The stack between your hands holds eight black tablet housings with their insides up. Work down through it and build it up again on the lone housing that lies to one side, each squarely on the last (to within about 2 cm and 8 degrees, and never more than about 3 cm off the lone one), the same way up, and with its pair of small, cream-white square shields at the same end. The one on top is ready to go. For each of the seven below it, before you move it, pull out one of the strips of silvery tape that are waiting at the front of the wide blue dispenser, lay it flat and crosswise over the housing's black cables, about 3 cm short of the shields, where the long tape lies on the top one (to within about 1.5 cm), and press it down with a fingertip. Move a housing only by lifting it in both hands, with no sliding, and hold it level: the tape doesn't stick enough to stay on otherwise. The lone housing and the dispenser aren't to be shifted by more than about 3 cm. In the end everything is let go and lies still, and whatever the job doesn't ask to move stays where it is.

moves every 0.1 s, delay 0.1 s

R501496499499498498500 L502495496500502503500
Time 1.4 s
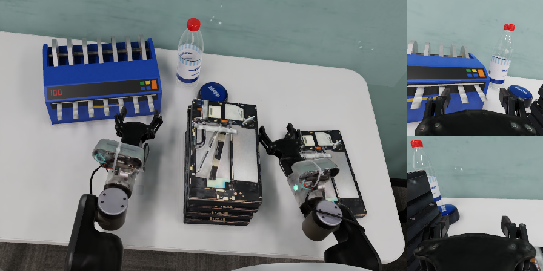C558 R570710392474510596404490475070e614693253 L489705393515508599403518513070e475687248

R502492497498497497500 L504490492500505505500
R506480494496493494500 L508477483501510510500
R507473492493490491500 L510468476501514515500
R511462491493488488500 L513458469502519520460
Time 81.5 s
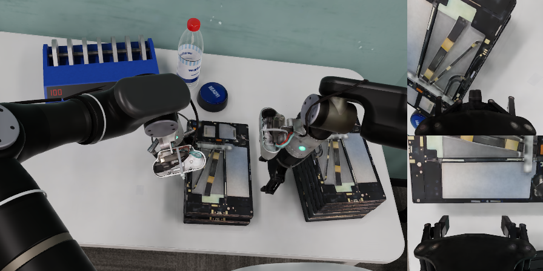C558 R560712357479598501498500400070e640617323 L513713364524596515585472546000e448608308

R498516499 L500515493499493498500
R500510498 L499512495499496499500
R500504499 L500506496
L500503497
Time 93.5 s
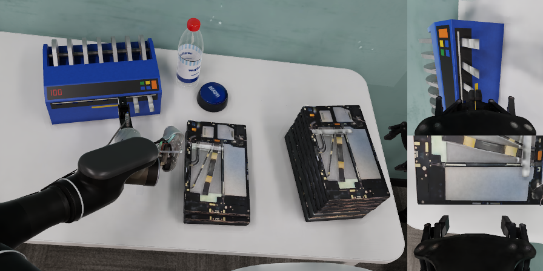C558 R632693366479598502511505401070e670611290 L477713397483550585490413549001e438645290

L504501476
L506501465
L509500459499503500500
L510498458499506500500e485499476
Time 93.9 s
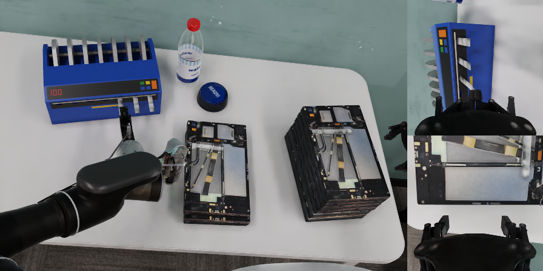C558 R632693366479598502511505401070e670611290 L479712387483549585490413548001e435644286

L511494470498514500500e480488474
L513492481497521500500
L508484496499527502500
L509482504499533502500
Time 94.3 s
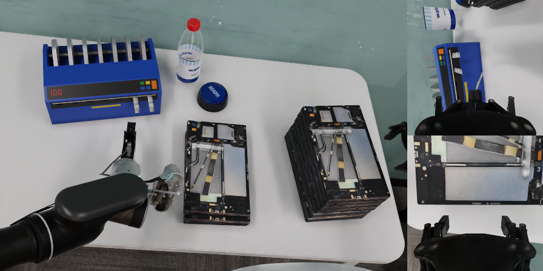C558 R632693366479598502511505401070e670611290 L485709377505551586503414551001e428638277

L505480508499533502500
L503480509500532502500
L507482509500532502500
L510485509500531502500
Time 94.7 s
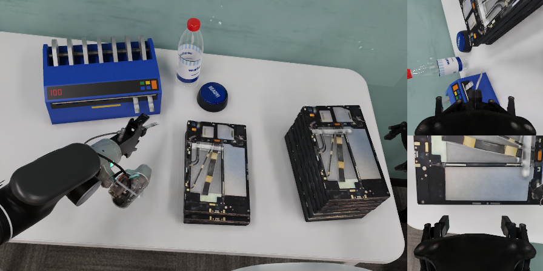C558 R632693366479598502511505401070e670611290 L492702378546554570530416544001e424628273

L523490507500532502500
L533496505500532502500
L542501502499532501500e528514545
L544505501499532502500e538515549
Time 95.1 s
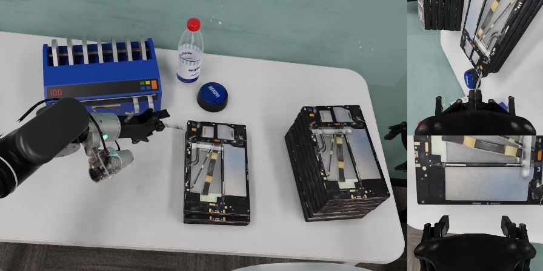C558 R632693366479598502511505401070e670611290 L504699379573556539550417525001e431629286

L543505501499530501500
L538504502499527501500
L525503503499518501500
L515502504500510501500
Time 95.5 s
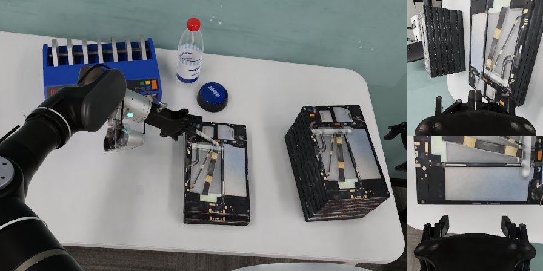C558 R632693366479598502511505401070e670611290 L522701378582556503556417502001e447633305

L504503503500504501500
hold
L498501500
hold
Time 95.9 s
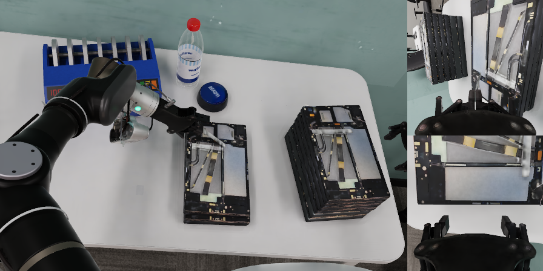C558 R632693366479598502511505401070e670611290 L525702379582557498557418499001e453633310

hold
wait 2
R495500499 L499504500500501504500
R490500499 L498508500500501507500
R479500499500501500500 L498515500500501513500
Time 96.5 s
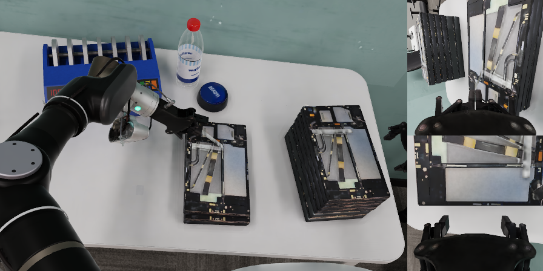C558 R630693366479598502511504401070e669611291 L524704379579562498562421499001e453632310

R471500498 L497522499500502518500
R466501496499501500500 L498521499500502521500e514486511
R465501496 L496521500500501524500e516484512
R465501496499501500500 L494518499501502524500
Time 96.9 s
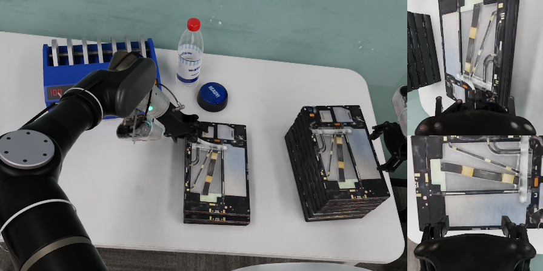C558 R619692365479598502508504400070e667610294 L521712379560580497580440500001e457629313

R465502495 L497514499501502520500
R465502495499501500500 L500508499501501512516
R464501495499502500500 L501504499501501506516e509488506
R464501496 L498501500500500503512e506486504
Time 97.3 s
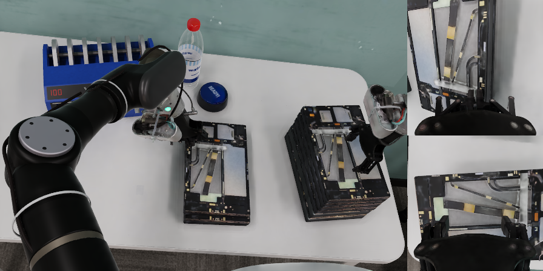C558 R605692363479598502505503400070e664608299 L520717379539592496592461498008e462626316

R465501496499501500500 L495499500500501503500
R465502496 L497496501501500504500
R465502496499501500500 L501493500501500505500
R465502495499502500500 L512492499501501507485e515483507
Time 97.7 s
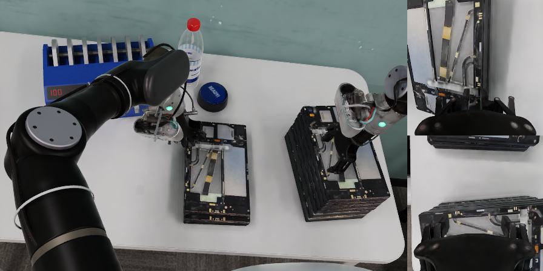C558 R589692361480598501502502400070e657607307 L519716379533594497594467499015e465621318

R465501496 L520495499501501509485e525481509
R464501496499501500500 L523501499503501510493
R464501496 L522506499503500508500
R467501497499502501500 L518510497501501505500
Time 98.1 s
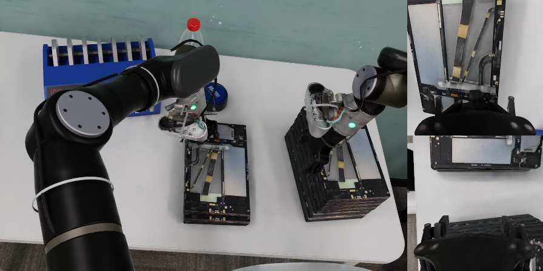C558 R576692360480598501500501400070e651607313 L526715379523597499597477498000e471617321

R469501497 L512511499501501503500
R479502498 L504512499
R486502498 L502512497
R495501500 L500510498
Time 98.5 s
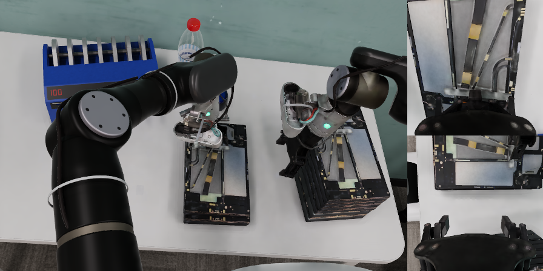C558 R565693358479598501498500400070e645609318 L531719378519598500598481497000e476618322

R498501500 L500507498
L500506498e504497501
Re498495500 L500505498e504497501
Re498495500 L500505498
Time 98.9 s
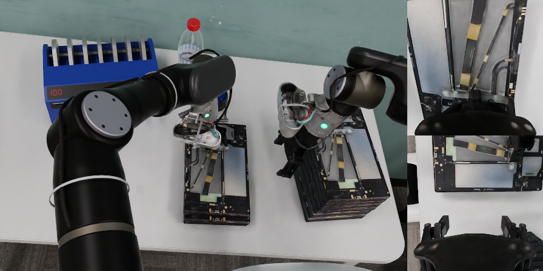C558 R564693358479598500498500400070e644609319 L531719378519598500598481497000e477618322

L500505498
L500505498
L500505498
L500505498
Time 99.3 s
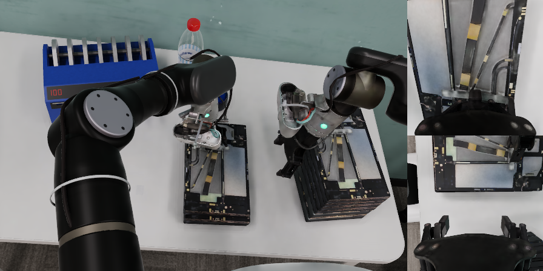C558 R564693358479598500498500400070e644608319 L531719378519598500598481497000e477617322

L500505498
L500505498
L500505498
L500505498
L500505498
L500505498
L500502498
L499499497
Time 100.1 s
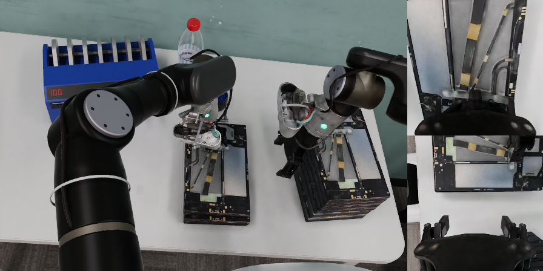C558 R564693358479598500498500400070e644608319 L531719378519598500598481497000e476617322

R500501500 L492494493500494500500
R499503500 L485491489500488498500
R497514500 L472492483501481497500
R495524499500501500500e492506506 L464495477501475496500
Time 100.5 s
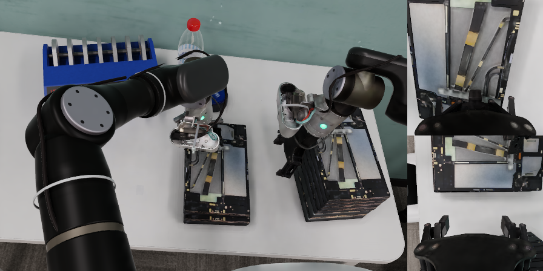C558 R564694359479598501498501400070e643609319 L526717376521598503597479511000e469614319

R493537497e489514509 L464500474500475496500
R493546499 L470504475500477496500
R493547497 L482511482500483497500
R494543497 L491515489500487497500
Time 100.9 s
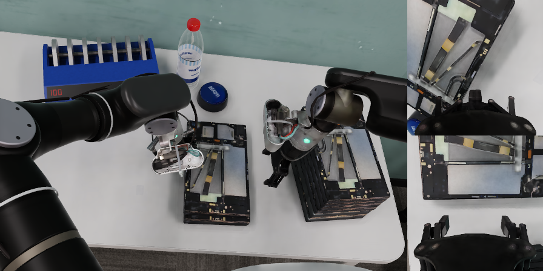C558 R561708359479598502497501400070e640614322 L513717367523596513586473544000e451611310

R495533498 L499515493500492498500
R497526498 L500514495499496499500
R499517500 L502508498
R500511499 L501504499
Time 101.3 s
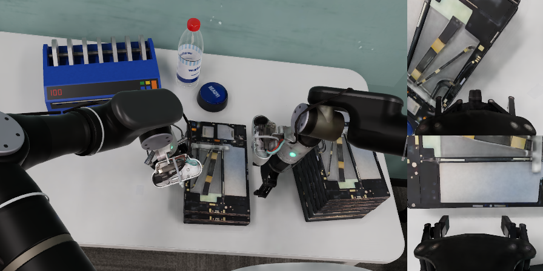C558 R559721359479598501497500400070e636621325 L511722365524596516580471552000e448613309

R500505500 L501502500
R500502499 L501502499
L501502499
hold
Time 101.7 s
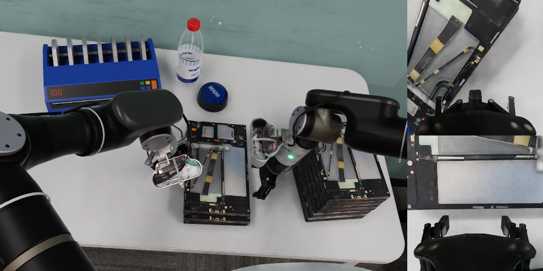C558 R559722359479598501497500400070e636622325 L511722365524596516580471553000e448614309

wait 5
R499500501 L501500500
R498500501 L502500500
R495500501 L505499500
R493499500 L507499500
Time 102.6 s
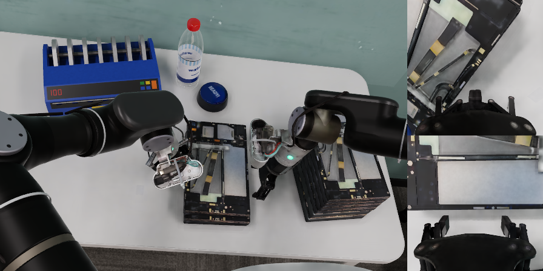C558 R558723359479598501497500400070e635623325 L512723365524596516580471553000e449614309

R491498500 L508498500
R490497501 L508498499
R491496501 L508496499
R490494501 L509494499
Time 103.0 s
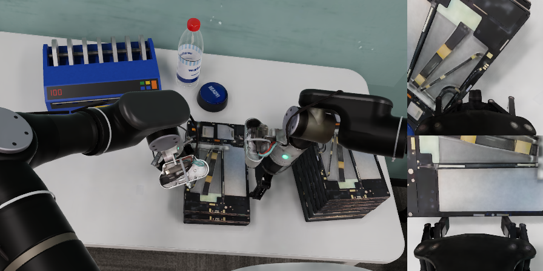C558 R556722359480598501497500400070e633623326 L514723365523596516580472553000e450614310

R490490501 L509490499
R491486502 L511486498
R492477502 L511478498
R492470502 L511472497
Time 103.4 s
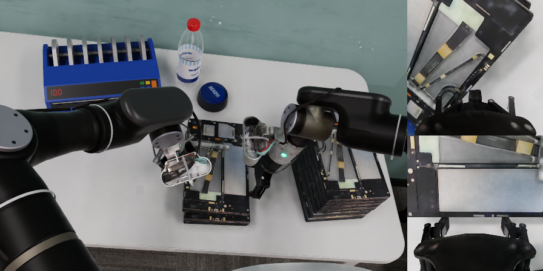C558 R556719358482598500496499400070e633620326 L514719365522596516580473554000e450611309

R493461503 L512463498
R494455502e503472496 L513457498
R498451503e505468494 L517453499501501497500
R503449504 L522451498502501497500e495487494
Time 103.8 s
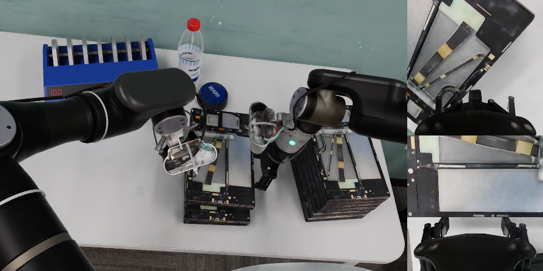C558 R556707358481598500496499400070e635613324 L515707365521596516579474555000e448606308

R512456504501498502500 L532456498502501496500e500491498
R520463504501497501500 L540463497502501494500
R530475504501497502500 L550474496503501494500
R537482504502497502500 L557482496504501494500
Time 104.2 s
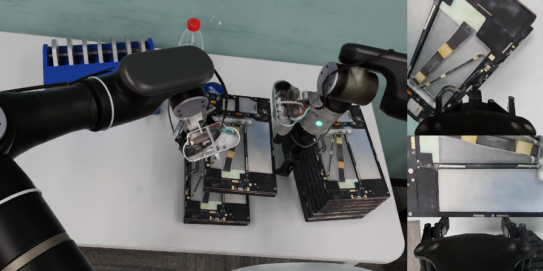C558 R566692360482598500498499400070e642604319 L524692366523595519577470556000e449603308

R543490502502497502500 L563489494505501493500
R545494502502496502500 L565493494505501492500
R546498500501496502500 L565497492504501493500
R545498501501496502500 L565497494504500493500e532516517
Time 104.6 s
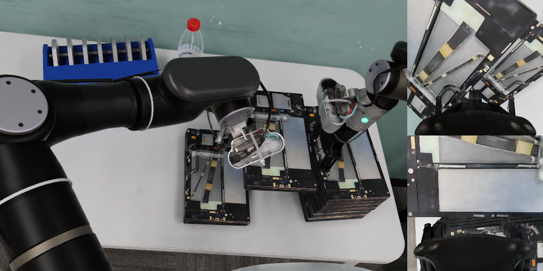C558 R589690362481598502502502400070e655602307 L547690367528592527573461556000e461604315

R545498501502497502500 L565497495505500493500e533518516
R545498501502497502500e524515473 L565497495505500492500
R544498501501497502500e521518475 L563497495505501492500
R540499502501497503500 L560496496505501493500
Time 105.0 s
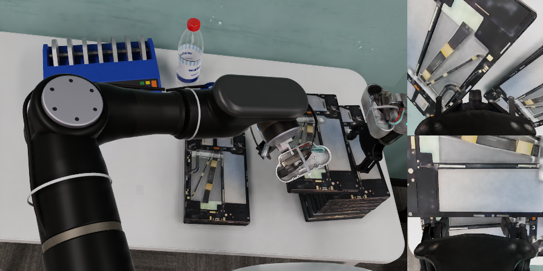C558 R609691364482598503505504400070e664605298 L567691367533588534569453555000e472609320

R533498502501497503500 L552496496504500494500
R526498501501497502500 L546495496504501495500
R515497501501498502500 L534494496503501496500
R507497499 L526494496502502496500e512511501
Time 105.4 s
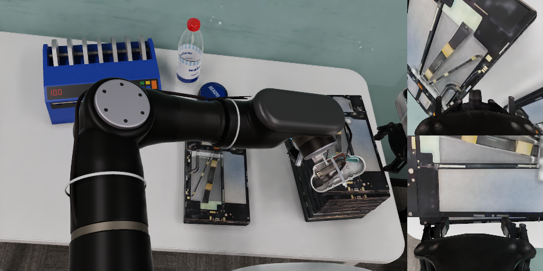C558 R625692365481598504508506400070e669609291 L583692367536585539566448554000e484613323

R499496500 L518493497501502496500e505509501
R493496499 L513494495500502497500
R491496499500498502500 L511494496501502498500
R491496499500498502500 L510494496501502498500
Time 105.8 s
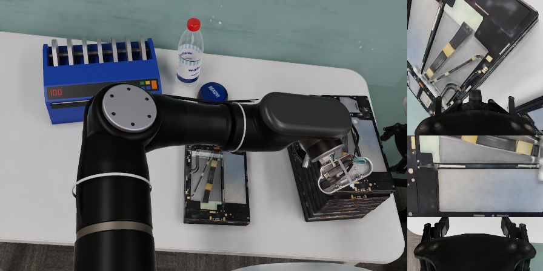C558 R627692365481598504507506400070e669610290 L586692368537584540565446554000e486615323

R491496499500498502500 L510494495501502498500
R491496499500498502500 L510494495501502498500
R491496499500498502500 L510494495500503498500
R491496499500498502500 L510494495500503498500
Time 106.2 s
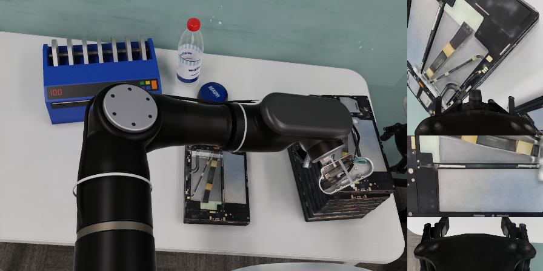C558 R628692365482598504507506400070e669610290 L586692368536584540565446554000e487615323

R491496500500498502500 L510493496501502497500
R491496500500498502500 L510493496501502497500
R491496500500498502500 L510493496501502498500
R491496499500498502500 L510494496501502498500
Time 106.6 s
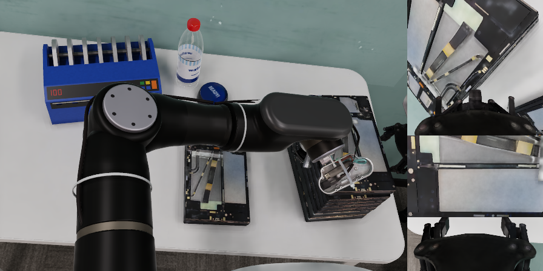C558 R628692365482598504508506400070e669610290 L586692368536584540565446554000e487615323

R491496499500498503500 L510494496501502498500
R492500500500497503500 L511497495501502498500
R493503500500497502500 L512501495500501498500
R493508500500497502500 L513506494500500498500
R494510500500496502500 L513508494
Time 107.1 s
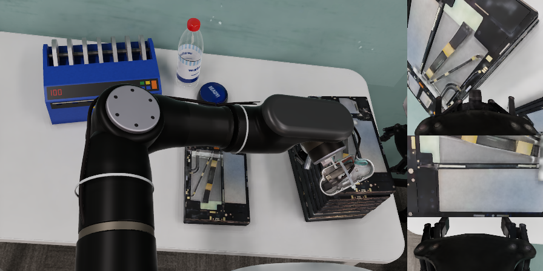C558 R628694366481598504509506401070e669610290 L586694368535584541564447556000e488616324

R493508499500497502500 L512506494501501497500
R492505499500498502500 L510503496501502497500e501511500
R494501500500498502500 L507501495501502498500e499510500
R497500499499498502500e501506500 L505501494
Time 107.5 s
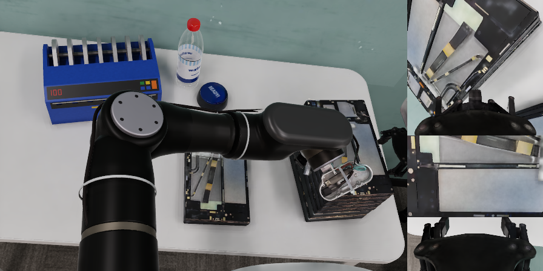C558 R629697366481598504510506401070e669611291 L587697367536584542563446555000e488619324

R502499499e502507498 L501502494
R506499500 L497502494
R508500500 L495502495
R508500501 L493502498
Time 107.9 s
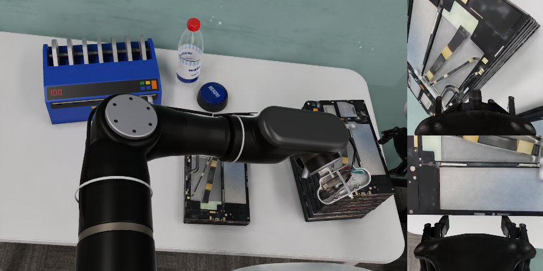C558 R630697366479598503512506401070e669612290 L587697366538583541563444554000e487621323

R504500500 L496501499
L498501499e496505499
Le497505499
hold
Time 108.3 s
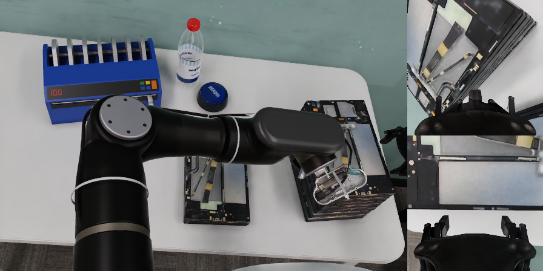C558 R631697366479598503512506401070e670613290 L586698366538583541563444554000e485621323

hold
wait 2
R501496500 L493497500
R501493500 L486495501
R500486501 L470491504501498499500
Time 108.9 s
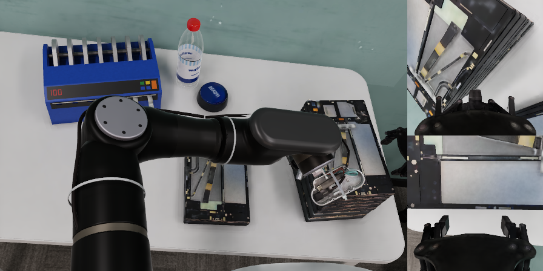C558 R632697366479598502512505401070e670613290 L584697365538583541563445554000e482621323

R499480502 L457488506502496499500
R499479502 L444490510504493499500
R499480502 L438493511505491498500
R499487502 L435500511505489498530e447505477
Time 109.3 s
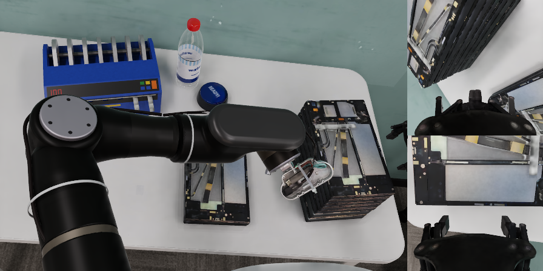C558 R632690366479598502512505401070e670611289 L564694368536581547557441557000e466619318

R499492502 L435503511505488498530e451508474
R499497500 L436508509504488497523
R499498501 L435509510505487497506
L435511510505486497500
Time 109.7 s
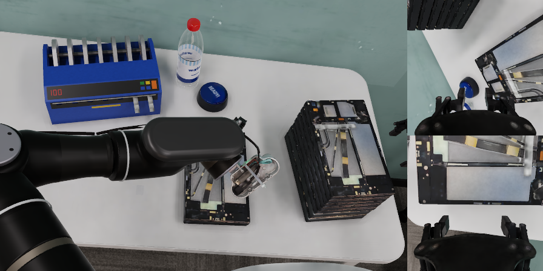C558 R632687366479598503512505401070e670611289 L537694373529575560545434561029e447621307

L436512510505486497500
L441515511506483497500
L446518512507481496500
L455524511508478495500
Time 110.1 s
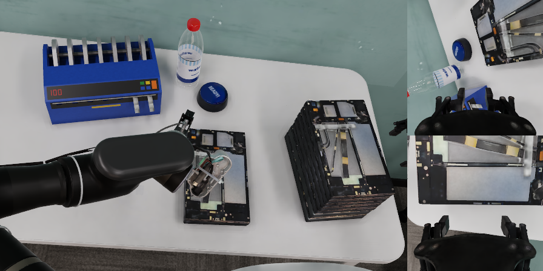C558 R632687366479598503512505401070e670611289 L511698378517567572527426562029e436625295

L457527514510473495500e503540491
L465528513509475495500e509546494
L468528513508477495500
L475522515506483496500
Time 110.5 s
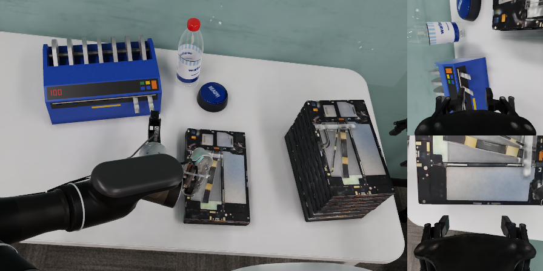C558 R632687366479598503512506401070e670611288 L492708385490553585497415552029e437640292

L483518515504489498500
L490509513502494499500
L496505509
L499501505
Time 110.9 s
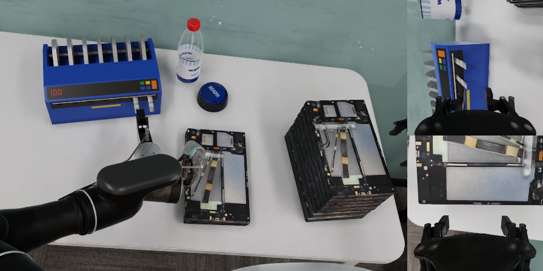C558 R632687366479598503512506401070e670611289 L488713390483550585490413549029e441647291

hold
hold
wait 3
L499500503
L499500506
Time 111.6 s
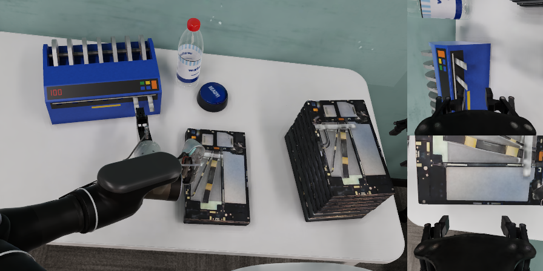C558 R632687366479598503512506401070e670611289 L488713390483550585490414549029e441648292

L498499514
L497499520
L495498520
L496498517
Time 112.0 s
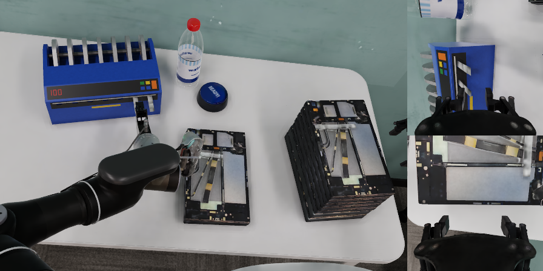C558 R632687366479598503512506401070e670611289 L487714396483551585490414549029e443648294

L498498511500500500471
L499498506500500500471
L499499502501500500483
Le500504497
